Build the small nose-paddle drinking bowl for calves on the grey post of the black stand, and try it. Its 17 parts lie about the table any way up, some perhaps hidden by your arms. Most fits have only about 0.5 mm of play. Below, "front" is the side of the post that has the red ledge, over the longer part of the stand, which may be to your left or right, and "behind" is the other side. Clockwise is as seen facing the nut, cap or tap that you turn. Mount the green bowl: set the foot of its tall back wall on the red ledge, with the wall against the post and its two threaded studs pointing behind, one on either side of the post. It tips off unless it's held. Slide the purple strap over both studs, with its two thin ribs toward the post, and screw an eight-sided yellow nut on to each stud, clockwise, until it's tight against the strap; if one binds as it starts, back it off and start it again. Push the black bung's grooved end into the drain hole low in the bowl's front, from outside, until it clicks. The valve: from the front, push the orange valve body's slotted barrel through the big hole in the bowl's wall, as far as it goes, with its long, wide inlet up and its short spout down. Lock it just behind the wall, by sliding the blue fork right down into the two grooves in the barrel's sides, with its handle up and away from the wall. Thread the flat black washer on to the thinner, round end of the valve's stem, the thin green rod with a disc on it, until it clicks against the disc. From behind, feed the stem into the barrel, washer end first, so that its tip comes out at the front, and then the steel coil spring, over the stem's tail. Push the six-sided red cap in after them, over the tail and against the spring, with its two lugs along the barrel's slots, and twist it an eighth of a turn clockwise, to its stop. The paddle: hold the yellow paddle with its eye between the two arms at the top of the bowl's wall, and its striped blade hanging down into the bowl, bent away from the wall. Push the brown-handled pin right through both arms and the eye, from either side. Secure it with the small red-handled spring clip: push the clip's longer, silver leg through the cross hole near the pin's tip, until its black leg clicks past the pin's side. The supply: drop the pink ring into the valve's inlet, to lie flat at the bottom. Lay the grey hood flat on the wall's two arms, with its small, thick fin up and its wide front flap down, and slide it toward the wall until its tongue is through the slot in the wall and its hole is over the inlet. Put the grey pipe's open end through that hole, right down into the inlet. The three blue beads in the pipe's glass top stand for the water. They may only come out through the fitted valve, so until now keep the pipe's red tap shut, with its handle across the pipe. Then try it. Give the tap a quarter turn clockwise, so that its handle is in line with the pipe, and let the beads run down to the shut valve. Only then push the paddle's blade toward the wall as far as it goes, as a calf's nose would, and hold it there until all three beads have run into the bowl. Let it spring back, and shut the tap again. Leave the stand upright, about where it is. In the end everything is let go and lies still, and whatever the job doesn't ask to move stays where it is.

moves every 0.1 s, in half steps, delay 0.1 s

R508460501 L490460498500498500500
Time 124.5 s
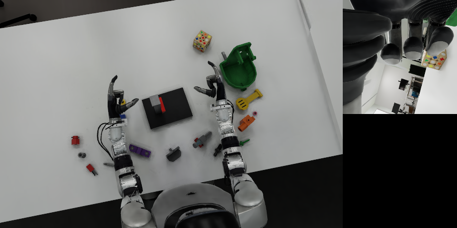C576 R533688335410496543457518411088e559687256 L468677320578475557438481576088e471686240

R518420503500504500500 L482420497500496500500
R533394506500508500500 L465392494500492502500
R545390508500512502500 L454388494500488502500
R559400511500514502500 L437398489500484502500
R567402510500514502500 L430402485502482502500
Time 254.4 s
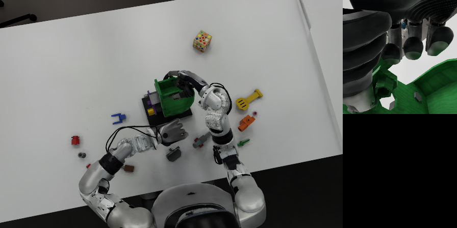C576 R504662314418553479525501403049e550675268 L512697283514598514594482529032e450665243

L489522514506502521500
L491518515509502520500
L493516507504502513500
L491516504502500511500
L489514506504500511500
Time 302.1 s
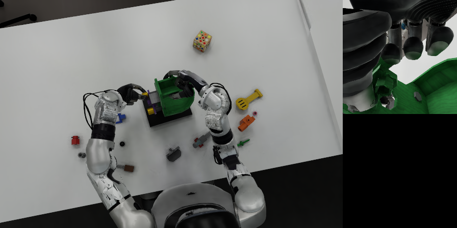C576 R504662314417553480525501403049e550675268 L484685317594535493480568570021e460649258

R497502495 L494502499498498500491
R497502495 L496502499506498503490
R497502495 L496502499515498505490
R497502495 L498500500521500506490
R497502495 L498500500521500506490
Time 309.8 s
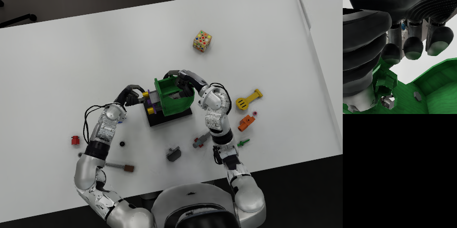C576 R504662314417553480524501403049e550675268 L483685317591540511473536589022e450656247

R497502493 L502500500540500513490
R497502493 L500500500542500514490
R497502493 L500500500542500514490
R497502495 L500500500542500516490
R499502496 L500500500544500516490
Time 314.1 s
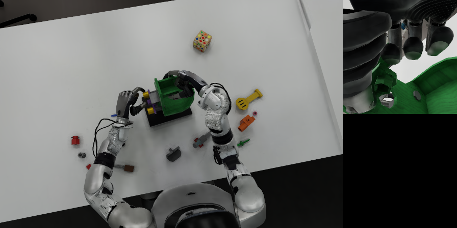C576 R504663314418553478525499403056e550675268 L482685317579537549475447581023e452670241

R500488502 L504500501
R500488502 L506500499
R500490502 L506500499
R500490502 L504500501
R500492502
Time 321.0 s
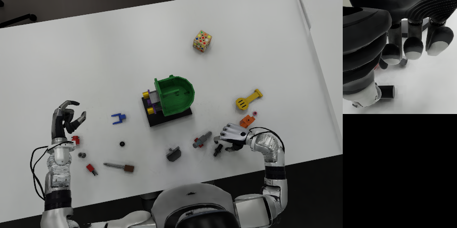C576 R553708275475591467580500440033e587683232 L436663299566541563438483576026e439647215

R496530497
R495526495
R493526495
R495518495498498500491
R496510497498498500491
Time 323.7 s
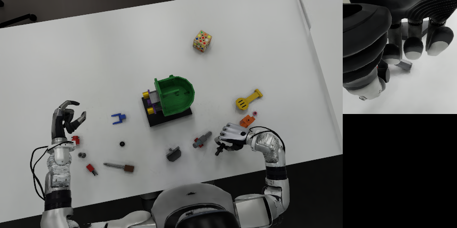C576 R552704274476591465580499441014e588682232 L436663299566541563438483576026e439647215

hold
hold
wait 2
R495498530508506503490
R489494559513512504490
R488494579517516505490
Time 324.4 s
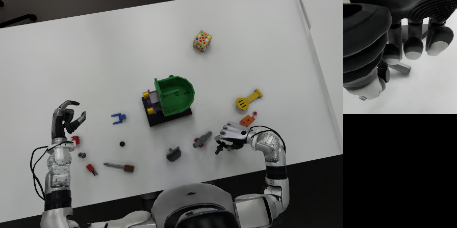C576 R551702277473591469579502439014e587682233 L436663299566541563438483576026e439647215

R488498579517518505490
R488498579517518507490
R486498577519518507490
R488496579521520506490
R487496581523520506490
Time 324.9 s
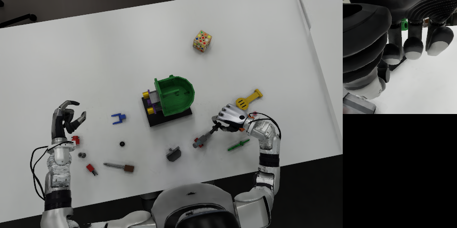C576 R548700294464592487570517431014e582684243 L436663299566541563438483576026e439647215

R490496569519518506490
R488496569521518506490
R487492573525522509490
R490494557519516506490
R490492555521518506490
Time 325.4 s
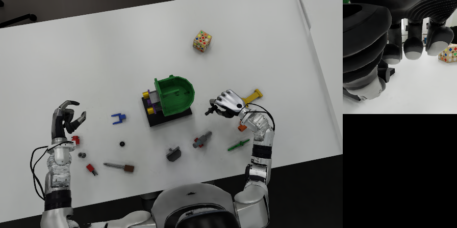C576 R545698310457590508557534425014e576685249 L436663299566541563438483576026e439647215

R487488561525520509490
R484484564531526510490
R487484561531526510490
R491488539524518504490
R492484535524516504490
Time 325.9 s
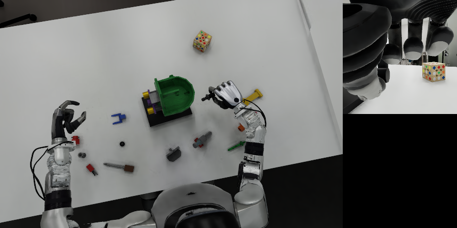C576 R543696322453583532540552425014e571687251 L436663299566541563438483576026e439647215

R488484532525518507490
R487488526521514506490
R484486520522514504490
R481486515524514504490
R474488508518510503490
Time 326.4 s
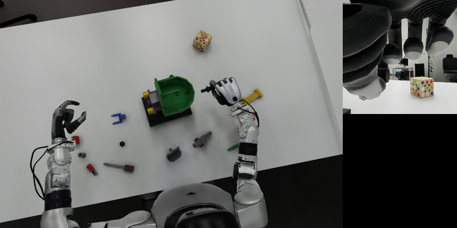C576 R543694328454573550526565429014e567688251 L436663299566541563438483576026e439647215

R473490501511504498490
R470492497507498497490
R468494496505496497490
R470494497503496496490
R474494497503496496490
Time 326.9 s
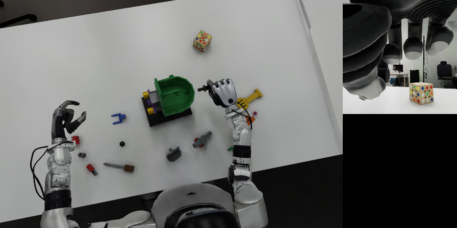C576 R540693328455570556522569431014e564690249 L436663299566541563438483576026e439647215

R480494498503496496490
R482496499503494496490
R482496499503494496490
R482496499503494496490
R484496499503496496490
R486496499
R490494500
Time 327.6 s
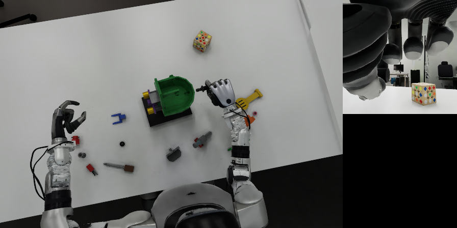C576 R538693327456570556523569432014e563690249 L436663299566541563438483576026e439647215

R496494501
R498496500
hold
hold
hold
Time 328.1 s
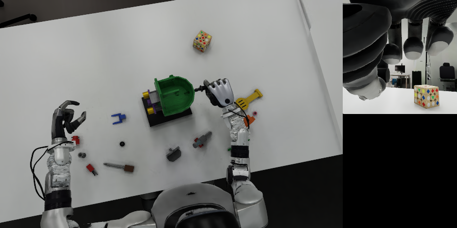C576 R537692327455570556524570433014e563690249 L436663299566541563438483576027e439647215

hold
R498502500
R496502497
R494502497
R494502497
R494502497
R494502497
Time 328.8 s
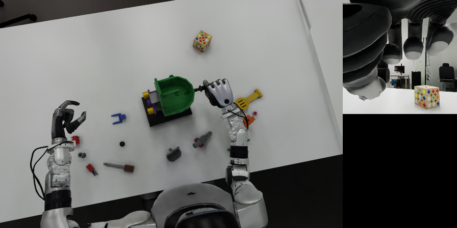C576 R537692327455569557523570433014e562691248 L436663299566541563438483576027e439647215

R494502497
R494502497
R492504497
R491502496
R492502497
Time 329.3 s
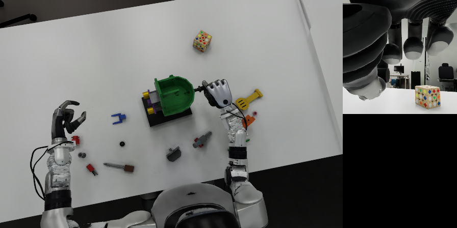C576 R536692327456569557523570433014e561691248 L436663299566541563438483576027e439647215

R492502499
R492502499
R492502499
R492502499
R492502499
R492502499
R492502497
R494502497
R494502499
R494502497
R496502497
R496500497
R496502497
R496500497
R496500497
R496500497
R496500497
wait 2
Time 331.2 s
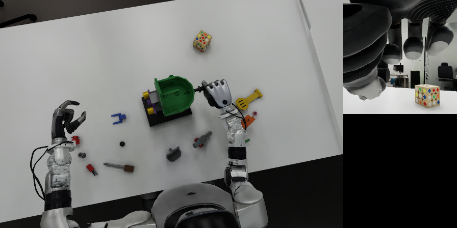C576 R535692327456570557523570432014e561691248 L436663299566541563438483576027e439647215

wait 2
R494500499
R489500496
R490500498
R502498500
R504500501
R506500501
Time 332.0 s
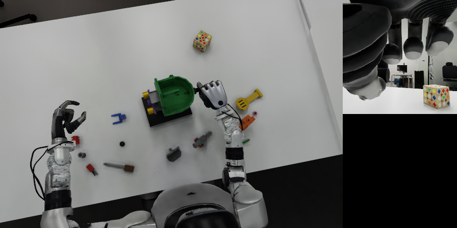C576 R531692325454570555525570433014e559691247 L436663299566541563438483576027e439647215

R504500501
R498500500
hold
hold
hold
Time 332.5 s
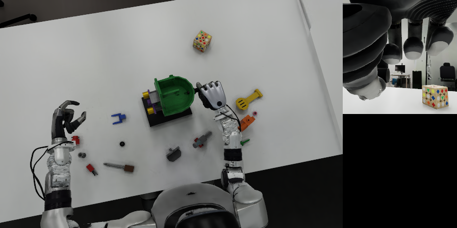C576 R531692325456570557524570433014e558692247 L436663299566541563438483576027e439647215

hold
hold
R502500500500500500514
R502500500500500500512
R502500500498500500509
R509498504
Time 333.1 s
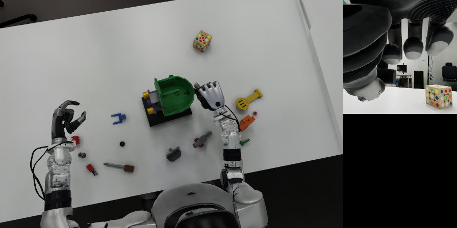C576 R529692324455570555525570433018e558692246 L436663299566541563438483576027e439647215

R511498504
R509496504
R508498503
R504498503
hold
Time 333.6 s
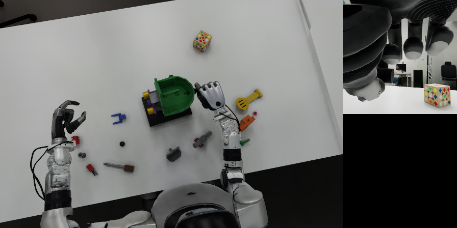C576 R530693325456570555525569432018e558692246 L436663299566541563438483576027e439647215

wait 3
R508486487
R518472477
R537472462497498493505
R549478456493496484505
R558494451486496475509
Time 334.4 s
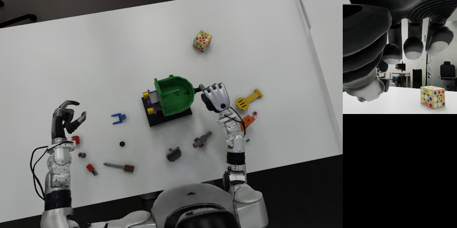C576 R534689321458573554526567431020e561692244 L436663299566541563438483576027e439647215

R560502450483494470508
R545506463488496477505
R547508464488496477508
R556512459484496475507
R549510466485496479500
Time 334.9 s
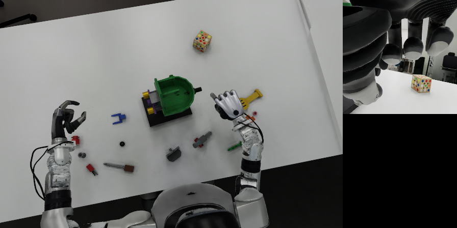C576 R546690312472585545541553426030e571691239 L436663299566541563438483576027e439647215

R549508464485496479508
R558514460482498474508
R551512465486498477500
R551510465486498477506
R562512460485498473506
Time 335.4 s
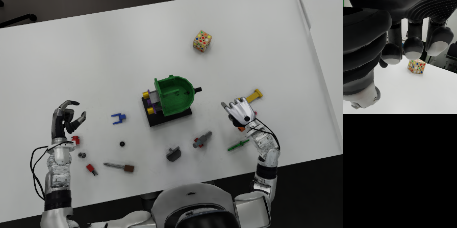C576 R557692304487593534552536422038e581687235 L436663299566541563438483576027e439647215

R555510467486498477500
R553508467488498477500
R553510467488500477500
R557512466486500477500
R538504480492502486500
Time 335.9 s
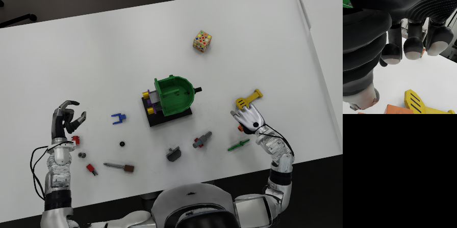C576 R568695296504597524560518422041e588682231 L436663299566541563438483576027e439647215

R533504484492502488500
R533506484492504488500
R536508482492502486500
R533506484494502489500
R531504487494504491500
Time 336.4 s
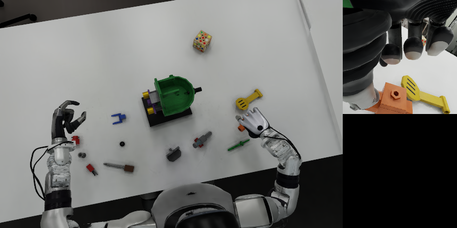C576 R573696293512597520562508422041e591679229 L436663299566541563438483576027e439647215

R526502489495504493500
R526502489495504493500
R527504487496504491500
R526502489495504493500
R521502494497504495500
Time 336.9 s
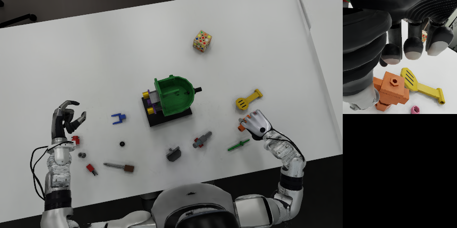C576 R576696291517597517563503422041e593677228 L436663299566541563438483576027e439647215

R517500497
R515500497
R513500498
R513500498
R513500498
R511500498
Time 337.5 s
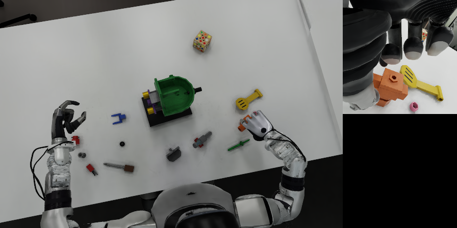C576 R577696290518597516563501422041e593677227 L436663299566541563438483576027e439647215

R509500497
R504500499
hold
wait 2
R500500522
R500500543
